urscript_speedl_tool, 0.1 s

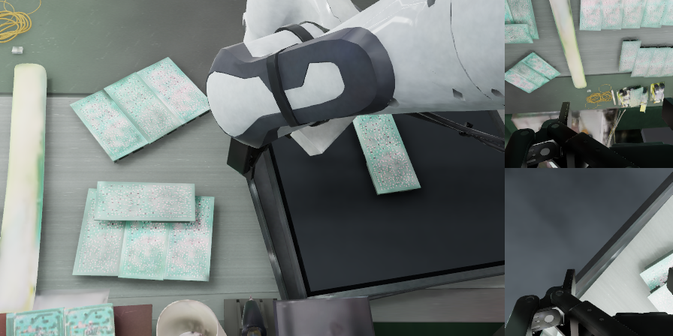R 65 734 528, -1 100 0, -60 0 -80, 88. L -357 441 340, -2 87 50, -100 -1 -3, 88. Camera 852, 5 82 57, 100 -6 0

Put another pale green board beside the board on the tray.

speedl(in_tool([-0.230, 0.178, 0.024, 0.01, -0.01, -1.28]), a=5) # right
rq_move(0) # right
speedl(in_tool([0.000, 0.000, 0.000, 0.00, 0.00, 0.00]), a=5) # left
rq_move(0) # left
